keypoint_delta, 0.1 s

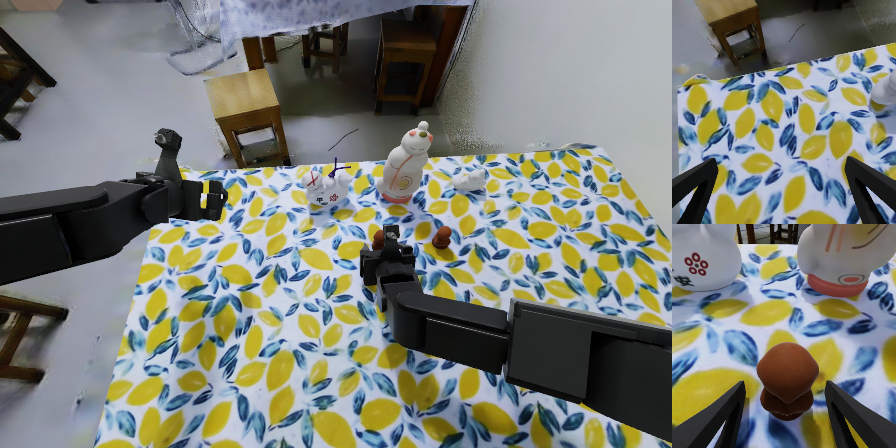R 101 606 294, -8 52 85, 100 0 9, 62. L -258 460 337, 11 74 66, 99 -1 -16, 96. Base. Camera 622, 0 86 50, 100 0 0

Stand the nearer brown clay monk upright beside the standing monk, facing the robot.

R499490496495497501504497502 L500500500505500499496500500 B500500500
